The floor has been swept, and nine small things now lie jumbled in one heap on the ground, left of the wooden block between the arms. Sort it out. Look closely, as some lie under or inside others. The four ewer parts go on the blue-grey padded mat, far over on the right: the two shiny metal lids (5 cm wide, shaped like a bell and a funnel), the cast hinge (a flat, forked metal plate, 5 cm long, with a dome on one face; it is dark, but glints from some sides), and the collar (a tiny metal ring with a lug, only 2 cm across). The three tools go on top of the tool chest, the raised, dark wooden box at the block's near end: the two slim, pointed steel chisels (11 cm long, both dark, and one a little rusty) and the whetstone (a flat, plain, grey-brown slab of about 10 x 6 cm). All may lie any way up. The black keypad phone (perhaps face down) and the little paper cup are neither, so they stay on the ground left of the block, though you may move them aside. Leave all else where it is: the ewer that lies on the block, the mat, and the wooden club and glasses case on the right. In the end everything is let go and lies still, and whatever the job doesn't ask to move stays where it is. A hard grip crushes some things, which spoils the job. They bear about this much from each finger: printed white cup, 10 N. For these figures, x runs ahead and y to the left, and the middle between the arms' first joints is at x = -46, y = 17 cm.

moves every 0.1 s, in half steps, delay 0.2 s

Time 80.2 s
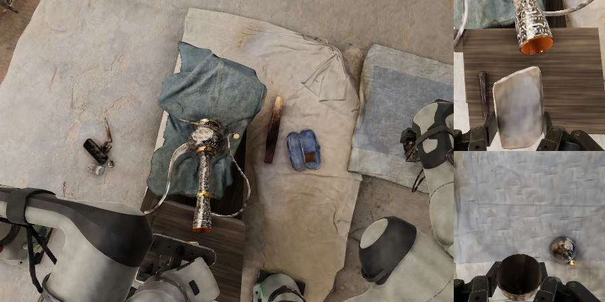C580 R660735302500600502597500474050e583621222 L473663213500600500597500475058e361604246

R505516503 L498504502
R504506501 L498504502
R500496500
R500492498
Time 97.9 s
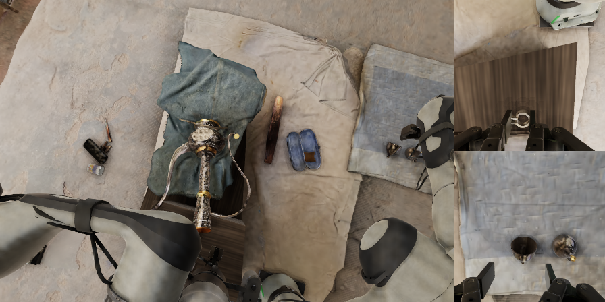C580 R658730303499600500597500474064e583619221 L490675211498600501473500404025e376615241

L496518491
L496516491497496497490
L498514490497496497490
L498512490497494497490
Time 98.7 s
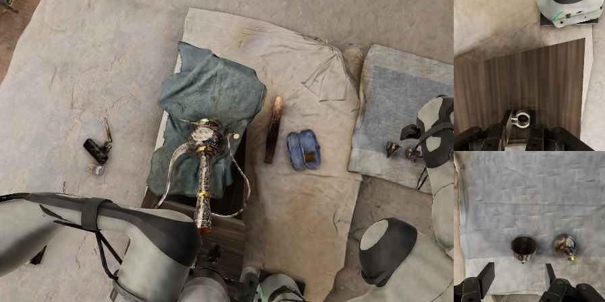C580 R658730303499600500597500474064e583619221 L489679211498600502472501404025e375614243

L497502488495494497514
L497502488496494499513
L495502487496496499513
L495502487496496499508
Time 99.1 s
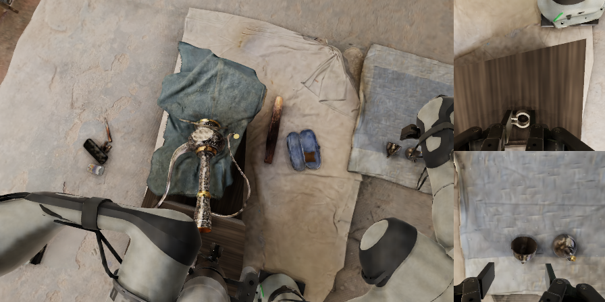C580 R658730303499600500597500474064e583619221 L489679211499600502473501404030e374614243

L495488489
L497474495
L500446498
L500422500
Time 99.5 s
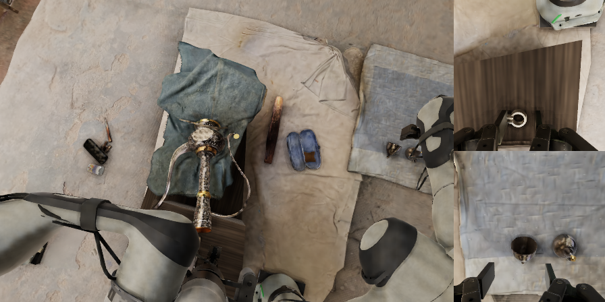C580 R658730302499600500597500474064e583619221 L489679210500600500474500403038e374613243

L473394506498496502500
L447378512498492502500
R488492492 L399406526498484502500
R488494492 L410442528500486502500
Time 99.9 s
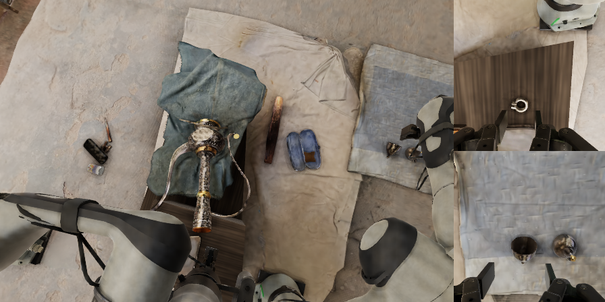C580 R658730302499600500597500474064e582619221 L486667210501600500477500403038e369610242

R479486486 L373480546505480503500e355406473
R450470466 L350502554507474503500e320400425
R423454447 L325510559506470501500
R387432423 L308504575512468497500
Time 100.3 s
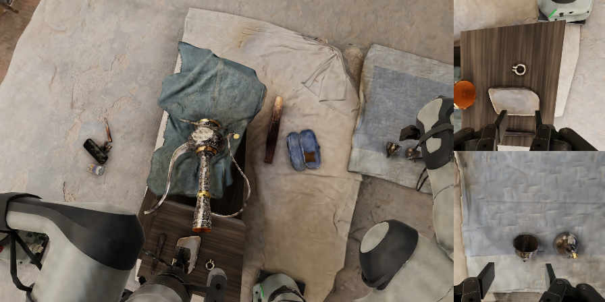C580 R656729301499600500597501474064e580616218 L470658212498600495487495401038e354599238

R360414402 L300494585517468494500
R345404385 L301492589519468492500
R341402375 L305490582516470488500
R343404373499502494500 L324512582512472489500
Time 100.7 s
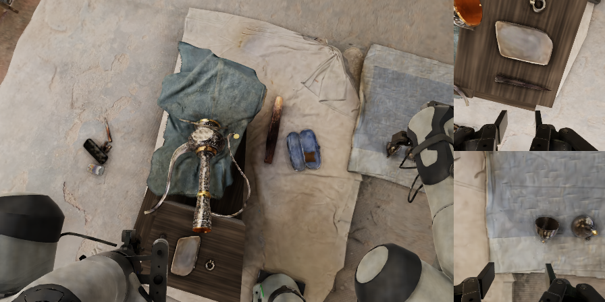C580 R639719292497600501597503475064e571604207 L442662222494600495507496400038e327592219

R347406374499502494500 L338534583506472490500
R350408377499502494500 L370564588502474491512
R350408379 L400588594500478492512
R350406379 L425604596498480492512
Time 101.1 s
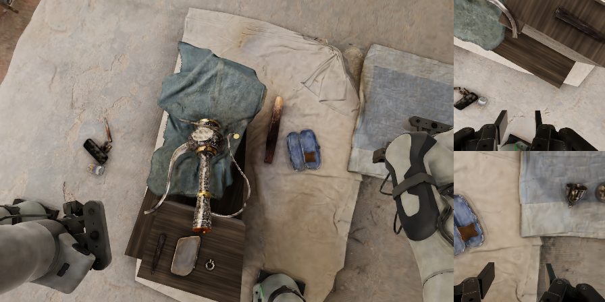C580 R616706276498600501597502475064e557592183 L416669238496600501529502404038e307596199

R353404381 L440610597498482492500
R357402382499504494500 L451610601498482492500
R360402384501504494500 L455606602499482494500
R362402385501504494471 L459604601499482494500
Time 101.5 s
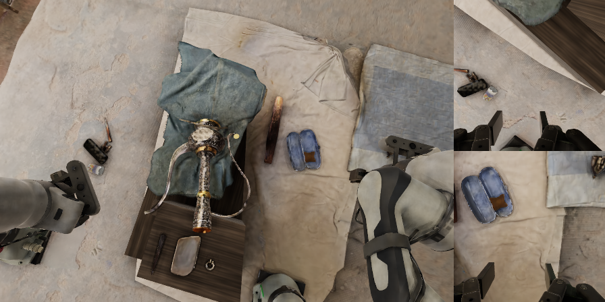C580 R592693260497600499597503475064e544591157 L402689256497600501546502411050e303599194

R362402387503504493471 L465606600497482495500
R357402390503504495473 L471610601495484495500
R352400393504504499490 L475616602493484495500
R346404397506504501500 L480620605491484496500
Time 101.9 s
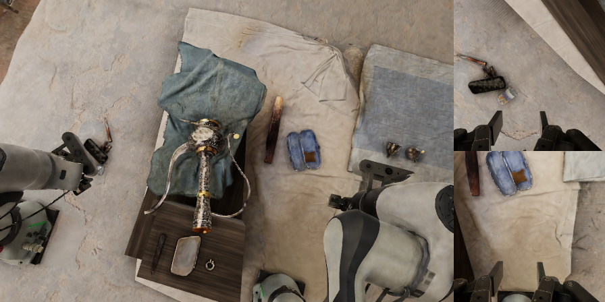C580 R570680243500600498597499475035e534599132 L390708275498600504561504421050e309597197

R343408402506504501500 L483622608491484498500
R335422410506504501500 L490612603492488500500
R328432415 L500604594492490500500
R322444425 L517578570491496498500
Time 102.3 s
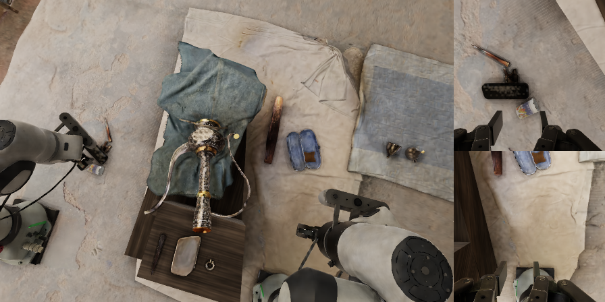C580 R547668228500600499597499475035e529613113 L379727291499600503574503432050e320592211

R317448432 L532554550493500497500
R312452437 L544524533495506497500
R310456439 L550502522498508498500
R324458447 L549490518500512498500
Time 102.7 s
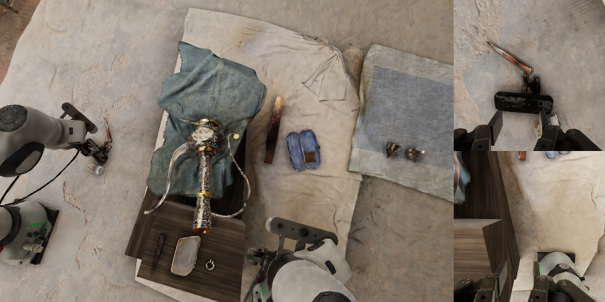C580 R519663218501600500597499474035e529624104 L374739299499600500579501438050e327590228

R341460449 L547486516500512500500
R381462461 L544488513500512500500
R411464468 L544488513500512500500
R446466479495500505500 L541492507498510498500
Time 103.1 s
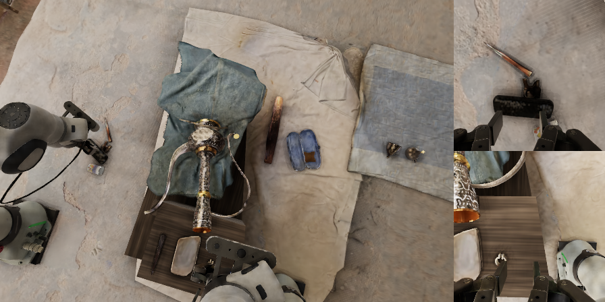C580 R496662211502600502597498474035e528627102 L375739300499600501578501438050e328590231

R466468483495500505500 L533496503496508499500
R477470487495500505500 L520500500
R479472488495500505500 L506502501
R479472488493500506500 L498502500
